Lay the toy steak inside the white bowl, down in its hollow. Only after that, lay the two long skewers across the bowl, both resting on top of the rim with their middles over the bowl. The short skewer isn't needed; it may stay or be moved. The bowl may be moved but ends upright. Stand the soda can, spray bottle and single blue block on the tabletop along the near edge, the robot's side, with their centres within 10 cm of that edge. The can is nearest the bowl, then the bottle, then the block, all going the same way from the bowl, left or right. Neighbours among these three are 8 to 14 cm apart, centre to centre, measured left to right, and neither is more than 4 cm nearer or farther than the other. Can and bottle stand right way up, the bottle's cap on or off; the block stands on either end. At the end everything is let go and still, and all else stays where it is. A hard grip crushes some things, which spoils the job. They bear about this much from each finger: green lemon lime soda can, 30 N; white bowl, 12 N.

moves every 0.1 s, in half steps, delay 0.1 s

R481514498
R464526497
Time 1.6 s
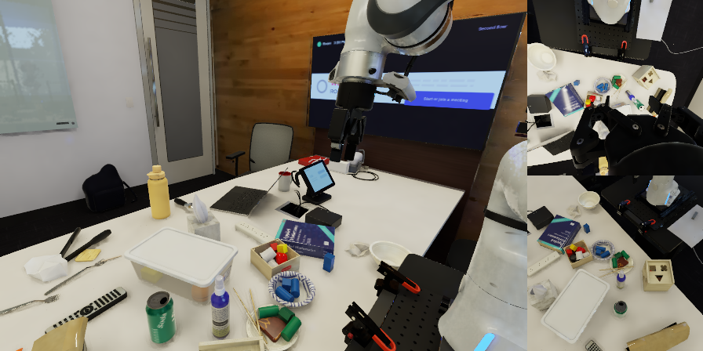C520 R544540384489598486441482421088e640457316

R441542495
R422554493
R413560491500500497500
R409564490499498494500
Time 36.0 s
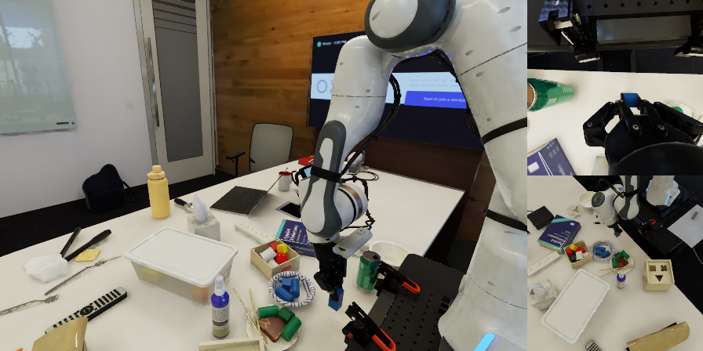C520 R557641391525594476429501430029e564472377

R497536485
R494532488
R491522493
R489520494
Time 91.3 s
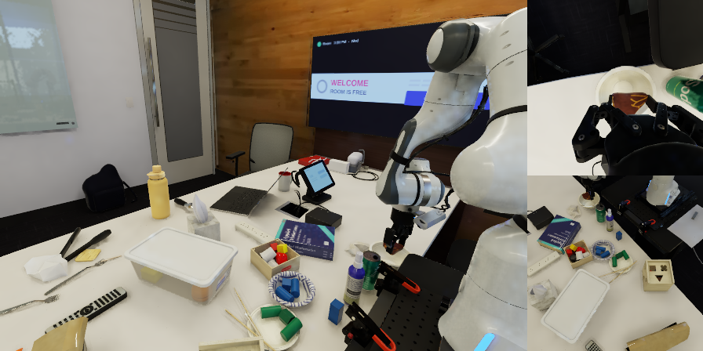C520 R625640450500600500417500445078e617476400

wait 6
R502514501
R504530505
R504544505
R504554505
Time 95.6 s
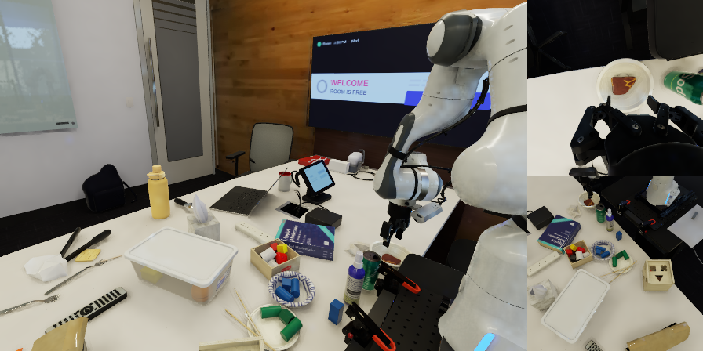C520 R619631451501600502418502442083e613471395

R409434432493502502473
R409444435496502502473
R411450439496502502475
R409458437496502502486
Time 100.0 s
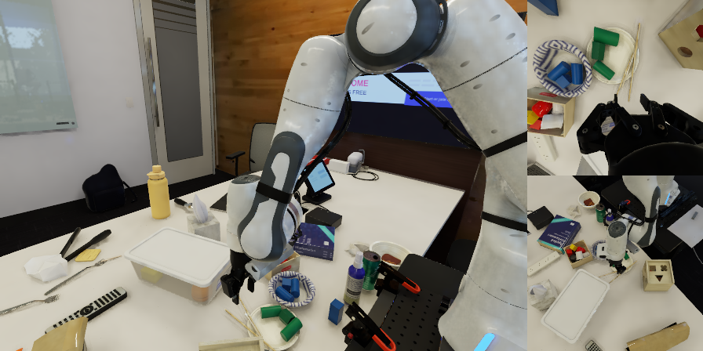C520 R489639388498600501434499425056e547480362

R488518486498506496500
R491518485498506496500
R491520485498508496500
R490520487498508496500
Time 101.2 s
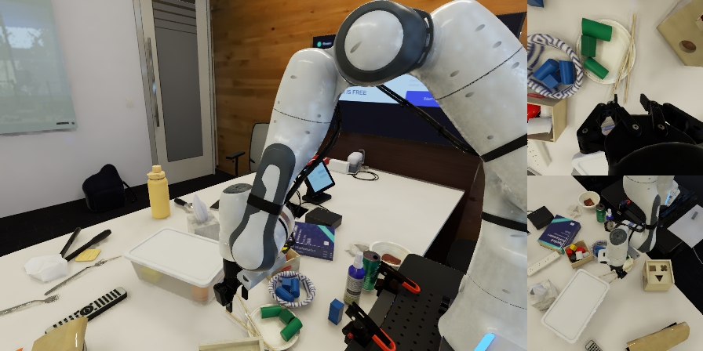C520 R486643387499600501433500426056e543484362

R502500494
hold
hold
hold
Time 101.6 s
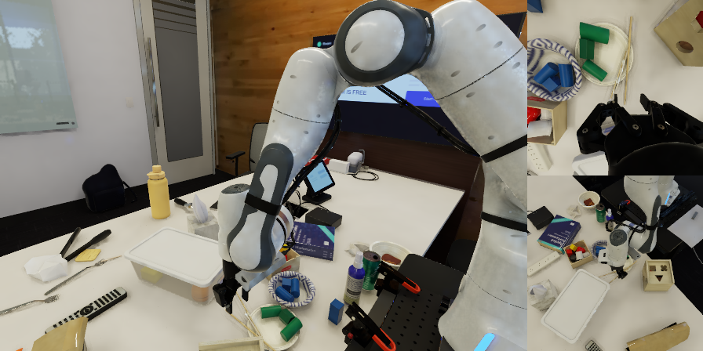C520 R487644386500600500431500427056e543484361

hold
hold
R494518501500500500462
R489538504500500500462
R490554503500500500465
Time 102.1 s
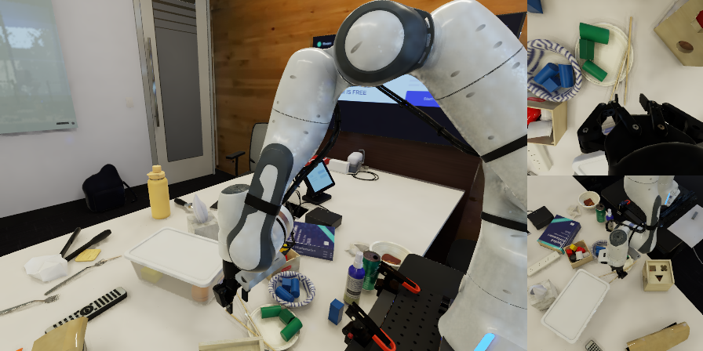C520 R486644386500600500431500427044e542486362

R492566504500500500475
R493562502502500501485
R493554502500500503495
R492542501
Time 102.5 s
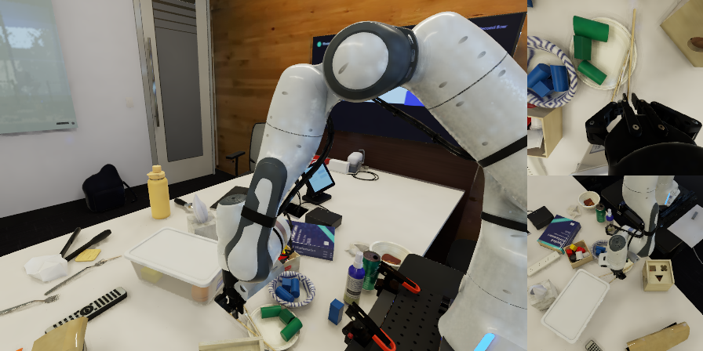C520 R487653386502600499431501427018e540491363

R492534501
R492522501
R493514499501500506500
R493508499501500506500
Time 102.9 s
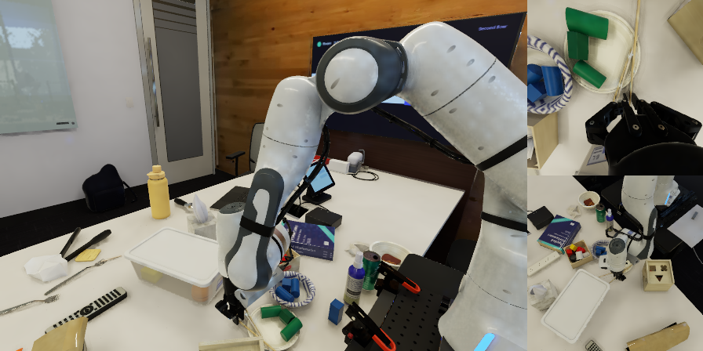C520 R487657386503600499431501427018e538494363

R493504499501500506500
R493502499
R493502499
R496502499501500506482
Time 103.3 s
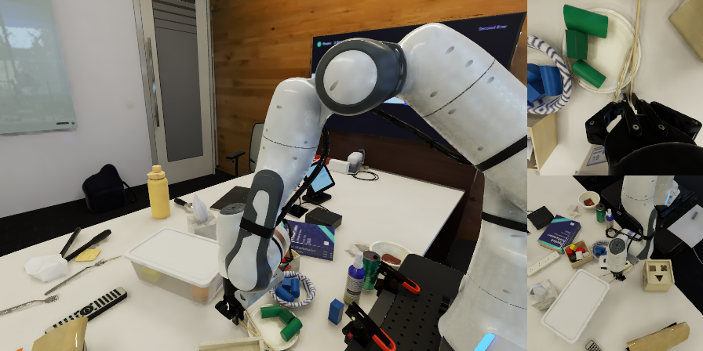C520 R487657386501600500431501427018e538495363

R498502499500500503482
R501502498499500502485
R503500500500500500495
hold
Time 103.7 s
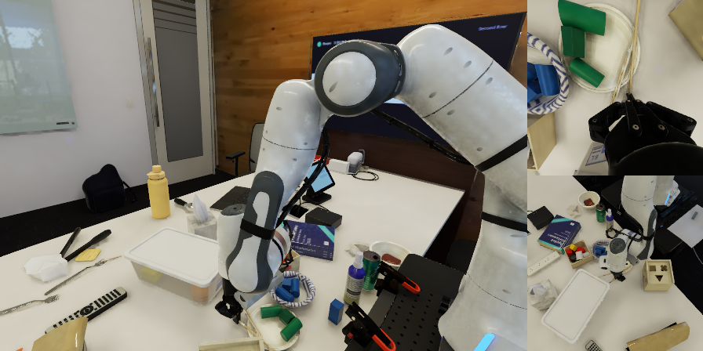C520 R486657386500600500431500428004e538495364

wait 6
R504486498
R504474498
R504452498
R504432498
R501434498
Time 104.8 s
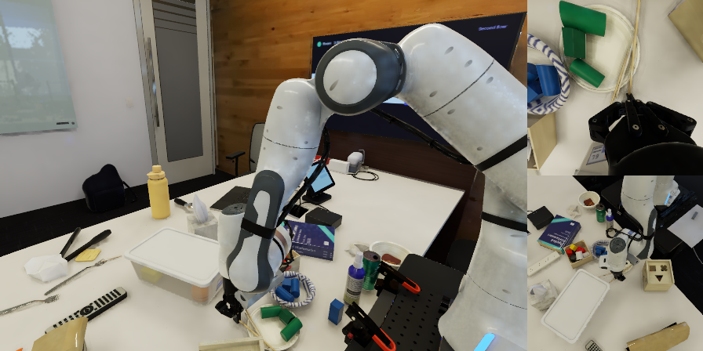C520 R486655386499600500431500428004e538494364

R504446498
R508462496
R511476496
R510482497
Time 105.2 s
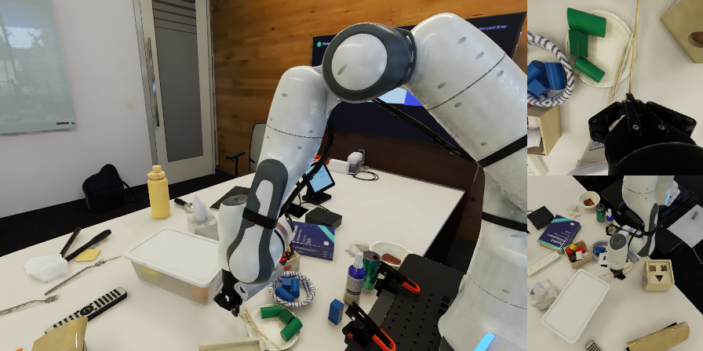C520 R486650386499600500431499428004e540490363

R507484498
R503486500
R502490501
R500496503
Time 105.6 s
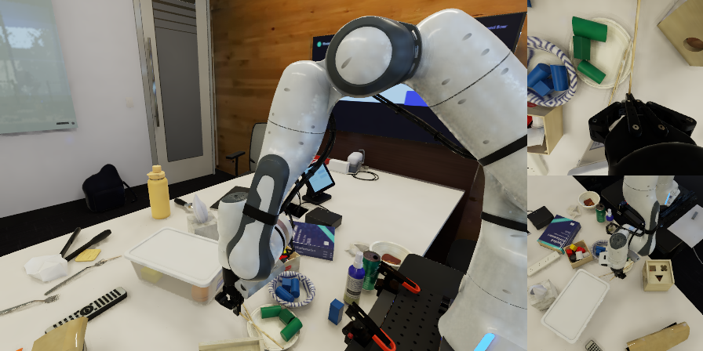C520 R486648386500600500431500427004e541488362

hold
R500504503
R499504502
R499504502
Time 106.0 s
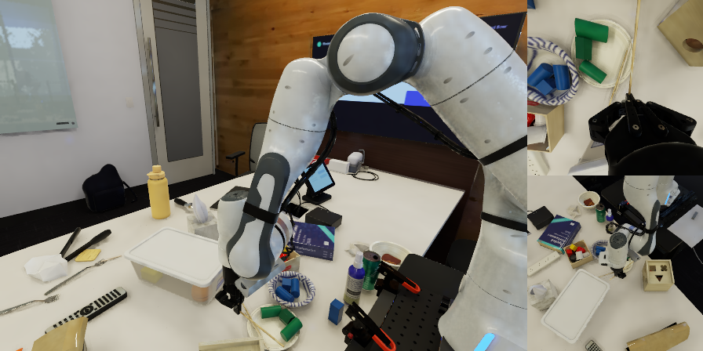C520 R487648386500600500431500427004e541488362

R497504500
R497504500
R497504500
R497504500
R497504500
R497504500
R497504500
R497504500
R497504500
R497504500
R497504500
R496504502
R496502502
R496502502
R496500502
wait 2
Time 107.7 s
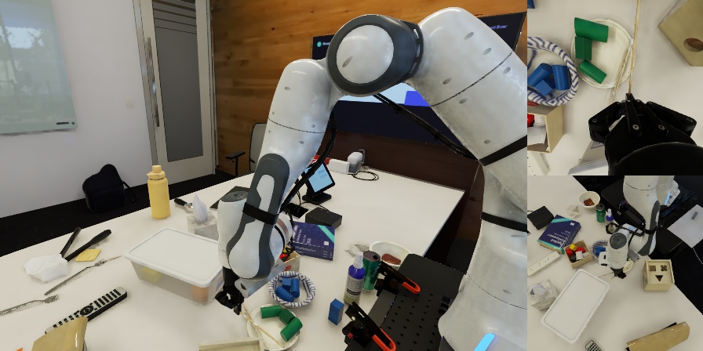C520 R486648386500600500431500427004e541488362

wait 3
R506480505
R513460510
R536432528
R564406545
R588400550498504499497
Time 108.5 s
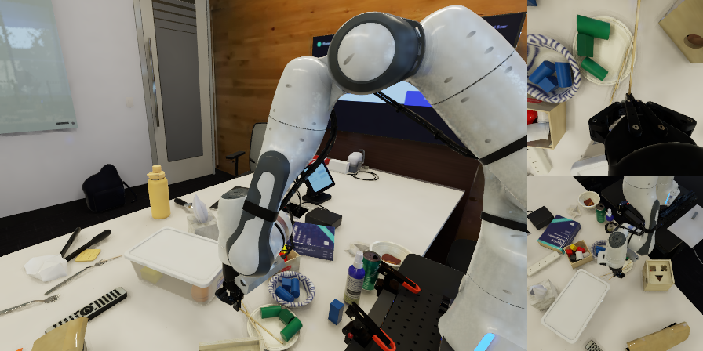C520 R487645389499600501431500428004e543485363

R602404548497508498497
R603416537497510498497
R604428530497514498497
R602434526497516498497
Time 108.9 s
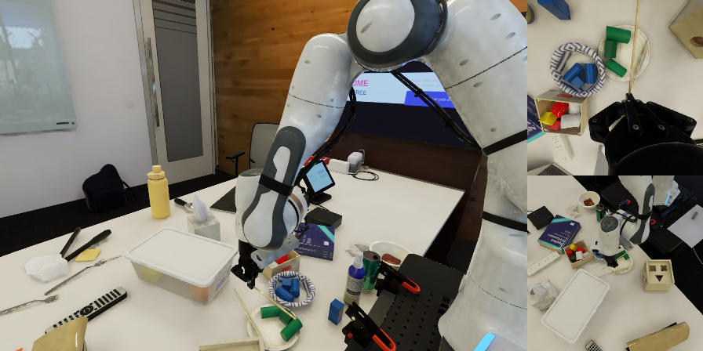C520 R498635399499600502426501433004e551476365

R599438526497518498497
R599440526498520499497
R599440529498524499497
R596442526497524500497
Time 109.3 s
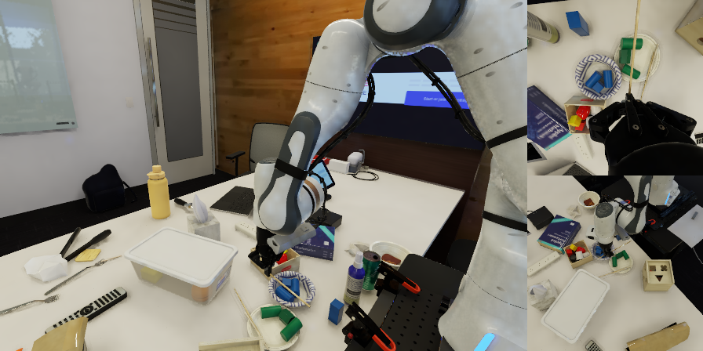C520 R510629405500600502419501441004e558470366

R596442526499526502497
R597444525499528502497
R596446524499528502497
R596446524499532502497
